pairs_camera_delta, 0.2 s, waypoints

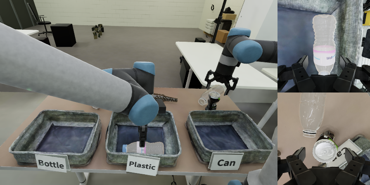R 412 -10 745, -2 83 56, 75 38 -54, 78. L 12 186 571, -3 96 27, 3 28 -96, 65. Camera 552, 2 -83 -56

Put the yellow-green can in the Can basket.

R: position x=+2 y=+4 z=+3 rotation rx=-0.2 ry=+0.0 rz=+0.1 | L: position x=-7 y=-101 z=-10 rotation rx=+2.4 ry=-0.5 rz=-0.3
